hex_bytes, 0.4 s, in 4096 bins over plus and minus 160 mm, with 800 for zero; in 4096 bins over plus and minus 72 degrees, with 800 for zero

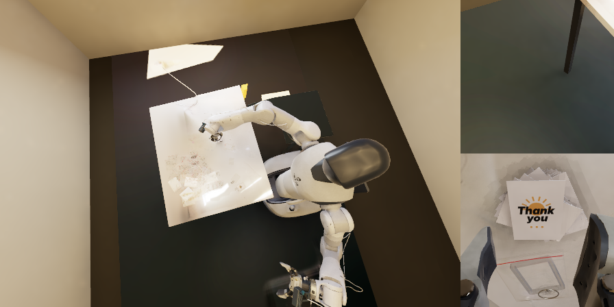R -99 1255 414, 0 100 1, 54 0 84, 52. L 231 985 -397, -94 27 19, 19 -1 98, 126. Camera 1307, 0 97 23, 100 0 0

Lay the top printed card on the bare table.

8018008DE7FB807804B31800800800800800800000
